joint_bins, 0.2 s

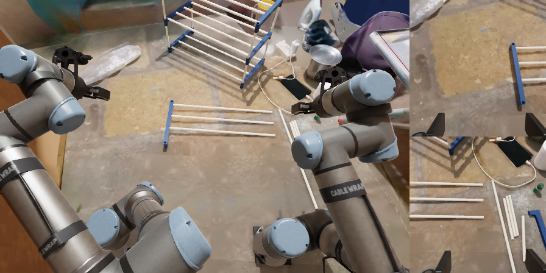R joints -73 -53 -116 -74 82 14, 376 -370 396, 47 0 -88, 1 -100 1, 83. L joints -45 -53 -110 -86 69 44, 380 360 429, 49 -2 -87, -6 -100 -1, 88. Camera -118 -30 1004, 53 2 -85, 5 -100 1

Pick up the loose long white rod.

106 126 95 179 142 105 182 122 117 125 122 123 175 226
